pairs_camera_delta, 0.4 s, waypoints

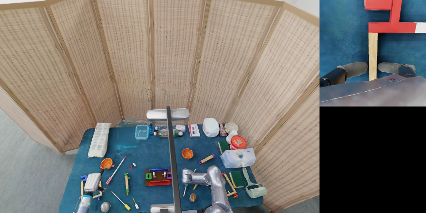R 392 581 1165, -1 69 73, 95 -21 21, 17, tips -10 101 114, -23 125 133, -28 81 85, -45 83 78, -63 85 73. L -341 461 1022, 52 24 82, -12 -93 35, 103, tips 0 66 144, 9 159 146, 16 84 79, 34 90 74, 51 88 66. Camera 1247, 0 -69 -72

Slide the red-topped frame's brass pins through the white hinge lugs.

R: position x=+0 y=+4 z=+2 rotation rx=-0.1 ry=+0.0 rz=+0.0 grip=-1
